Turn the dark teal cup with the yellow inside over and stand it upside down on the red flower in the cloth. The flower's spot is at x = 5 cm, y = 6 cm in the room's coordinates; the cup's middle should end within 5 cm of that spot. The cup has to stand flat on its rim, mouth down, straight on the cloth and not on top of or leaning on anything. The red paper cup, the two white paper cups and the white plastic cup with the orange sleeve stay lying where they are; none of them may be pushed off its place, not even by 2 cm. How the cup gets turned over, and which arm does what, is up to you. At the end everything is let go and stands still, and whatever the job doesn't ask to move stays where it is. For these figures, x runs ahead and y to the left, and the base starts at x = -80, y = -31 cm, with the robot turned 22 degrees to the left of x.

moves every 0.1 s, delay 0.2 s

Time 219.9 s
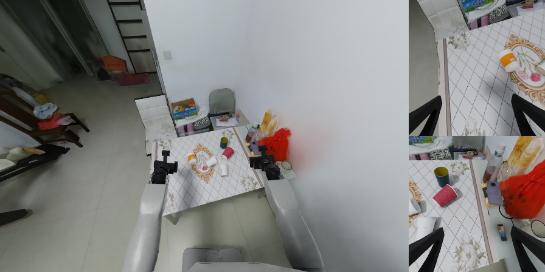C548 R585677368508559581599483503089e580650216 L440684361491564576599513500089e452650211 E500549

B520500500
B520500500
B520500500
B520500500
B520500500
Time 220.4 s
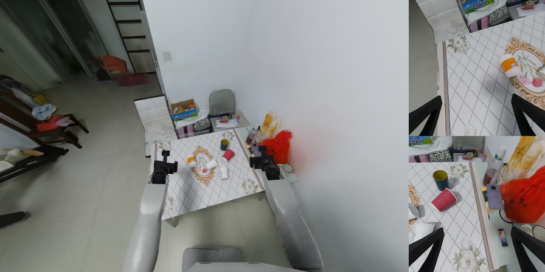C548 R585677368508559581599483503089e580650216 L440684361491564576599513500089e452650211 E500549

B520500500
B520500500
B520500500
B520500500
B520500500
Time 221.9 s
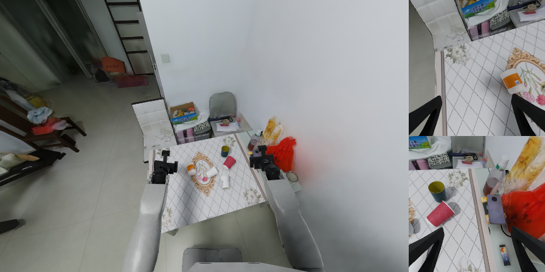C548 R585677368508559581599483503089e580650216 L440684361491564576599513500089e452650211 E500549

B520500500
B520500500
B520500500
B520500500
B520500500
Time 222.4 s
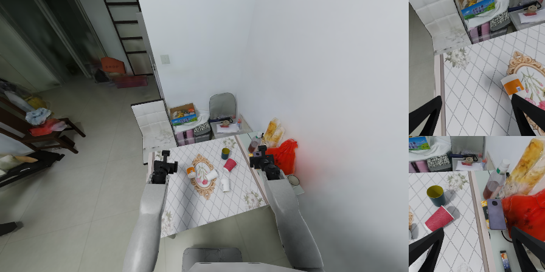C548 R585677368508559581599483503089e580650216 L440684361491564576599513500089e452650211 E500549

B520500500
B520500500
B520500500
B520500500
B520500500
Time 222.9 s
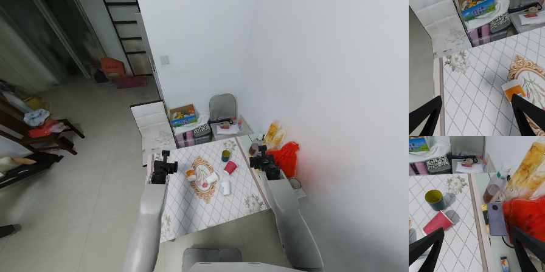C548 R585677368508559581599483503089e580650216 L440684361491564576599513500089e452650211 E500549

B520500500
B520500500
B520500500
B521500500
B521500500
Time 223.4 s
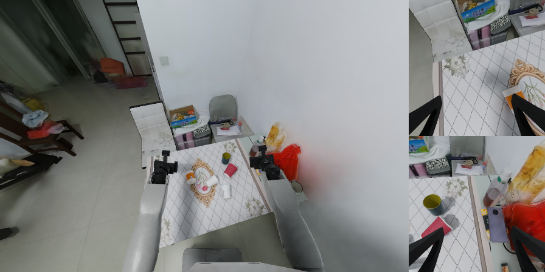C548 R585677368508559581599483503089e580650216 L440684361491564576599513500089e452650211 E500549

B521500500
B520500500
B520500500
B520500500
B520500500
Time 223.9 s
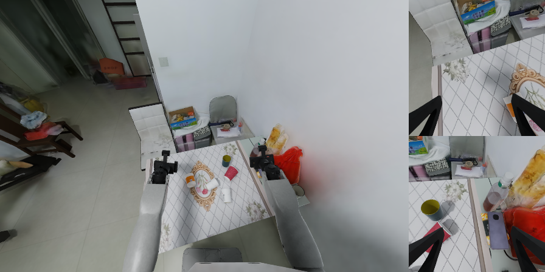C548 R585677368508559581599483503089e580650216 L440684361491564576599513500089e452650211 E500549

B520500500
B520500500
B520500500
B520500500
B520500500
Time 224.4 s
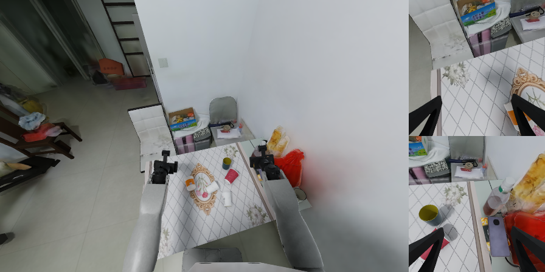C548 R585677368508559581599483503089e580650216 L440684361491564576599513500089e452650211 E500549

B515500500
B510500500
B506500500
hold
hold
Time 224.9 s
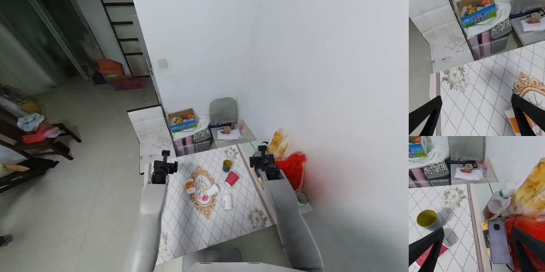C548 R585677368508559581599483503089e580650216 L440684361491564576599513500089e452650211 E500549

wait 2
R492508500498500501500
R484516500496499502500
R475525499494498502500
R470527500494498503500
R472527500493499503500
R474527501493499503500
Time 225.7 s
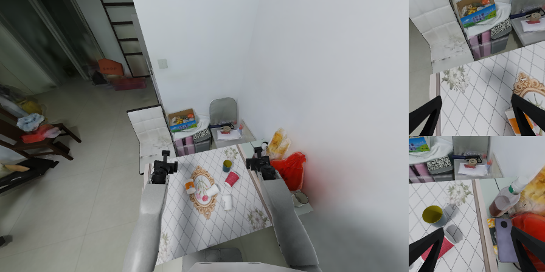C548 R579684368505563578599486506089e578651217 L440684361491564576599513500089e452650211 E500549

R473527502494499503500
R474527503494499503500
R473528503493499502500
R473528504493499502500
R475526504494499503500
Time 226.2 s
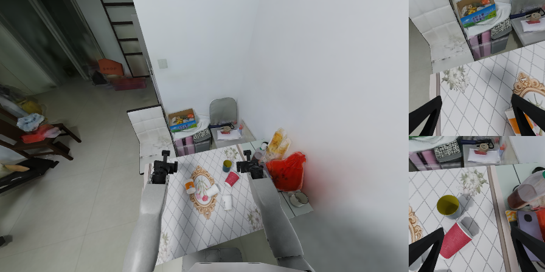C548 R566697368500571570599491509089e571651222 L440684361491564576599513500089e452650211 E500549

R476528505494498503500
R477529506493498503500e496497521
R479527507494499503500
R487516507496499501500
R493514508
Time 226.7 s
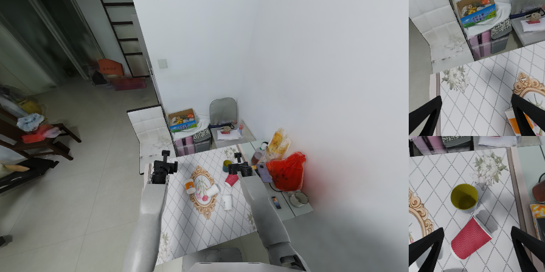C548 R553712369495579561599497513089e566650229 L440684361491564576599513500089e452650211 E500549

R494515508499500501500
R495515507
R494511506498500501500e505498512
R494508505e506498511
R497506506
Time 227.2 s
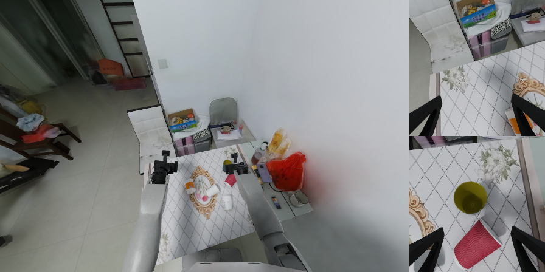C548 R550719372494581558599499513089e564648236 L440684361491564576599513500089e452650211 E500549

R503506505
R501508503
R499507503499500500500
R498506504e505498508
R499502504e505499506
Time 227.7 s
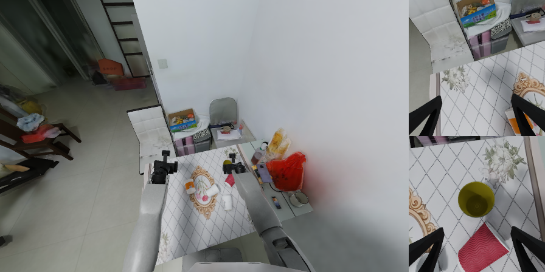C548 R548723374493582557599499514089e565648239 L440684361491564576599513500089e452650211 E500549

R500500503
R503500501
R502501500
R502501500
hold
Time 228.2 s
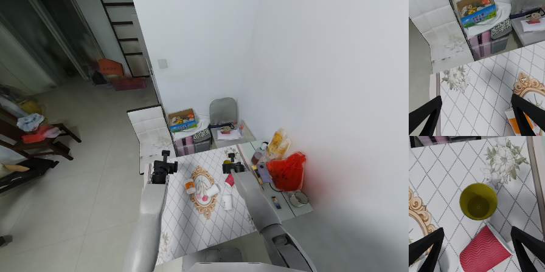C548 R547723375492582557599500514089e566647242 L440684361491564576599513500089e452650211 E500549

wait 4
R500505505
R499510510
R498519517
R496522524
R493522523
R492518521
R492515516
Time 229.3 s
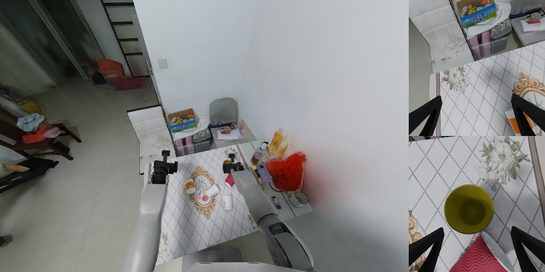C548 R549733381494582557599499513089e565644251 L440684361491564576599513500089e452650211 E500549

R493513513
R494509511e499488524
R495506508e500490519
R498502505500500500460
R501499504500500500460
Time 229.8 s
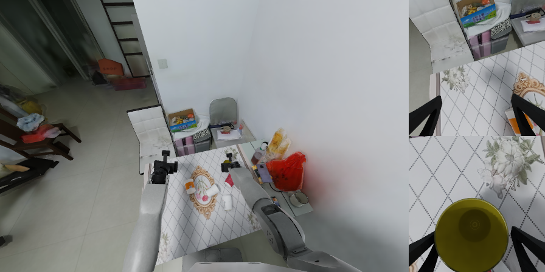C548 R546741386493582557599499514089e562638264 L440684361491564576599513500089e452650211 E500549

R500500501500500500460
R500500500500500500460
R499500500500500500460
R499500500500500500460
R499486501 L505502500500500496500
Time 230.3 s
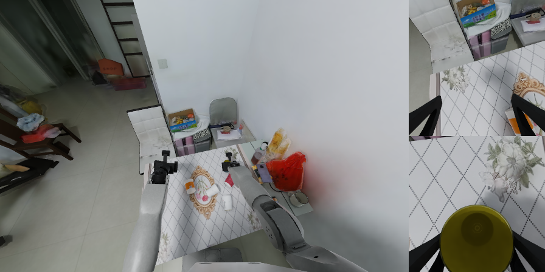C548 R546740388493582557599499514069e562636266 L440684361491564576599513500089e452650211 E500549

R499472500 L510504500499501493500
R500464500 L515506500498501489500
R502465499 L516507499498501487500
R503468498 L515507499498501488500
R500468498500500504490 L519508499498502486500
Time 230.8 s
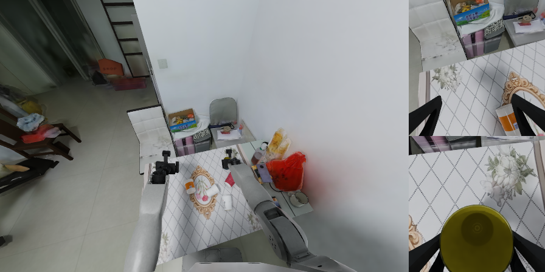C548 R545729389492582557599499514069e564640260 L444686360499566575600503499089e454651211 E500549

R498467497499501509490 L522509499498502483500
R496472495499501515490 L523509500498501482500
R495478495499501518490e513505489 L524509500497501482500
R493489492499501519490e512504490 L525509500497502482500e504500506
R494497490498501519490 L524509500498502482500e500500505
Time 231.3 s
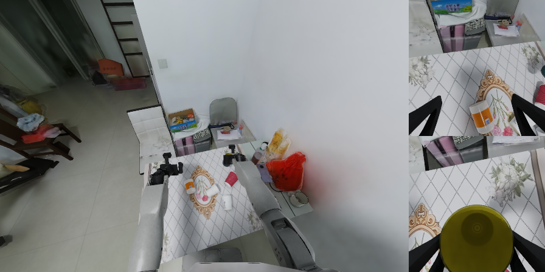C548 R544714388481581556598514513069e567643252 L454690360520566573597475496089e458651212 E500549

R492501488498502519490 L522509500498502482500
R489501488498501520490 L520510499497502483500
R487500489498501520490 L520509500497501482500
R487498491498501520490 L525508501498502482500
R487498491499501520490e504502495 L526508501498502482500e496500507
